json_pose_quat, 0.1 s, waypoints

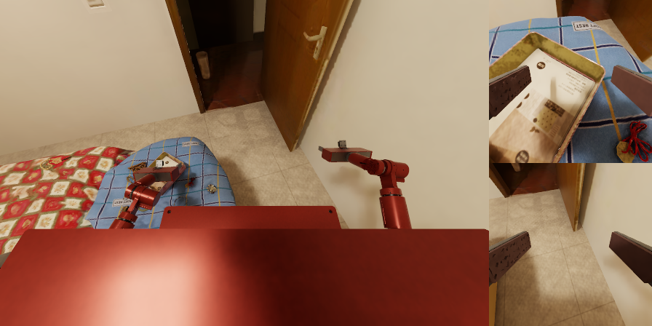R 609 -406 140, 75 0 -66, 1 -100 0, 94. L 551 402 86, 74 1 -67, 3 -100 1, 94. Base. Camera 113 0 812, 52 2 -85, 0 -100 -2
{"right": {"position": [0.609, -0.406, 0.140], "rotation": [0.000, -0.912, -0.003, -0.411], "gripper": 0.094}, "left": {"position": [0.551, 0.402, 0.086], "rotation": [0.000, 0.914, 0.015, 0.406], "gripper": 0.094}, "base": [0.000, 0.000, 0.000]}

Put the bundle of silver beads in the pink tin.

{"right": {"position": [0.609, -0.406, 0.141], "rotation": [0.001, -0.911, -0.004, -0.412]}, "left": {"position": [0.546, 0.399, 0.084], "rotation": [-0.001, 0.914, 0.015, 0.405], "gripper": 0.066}}
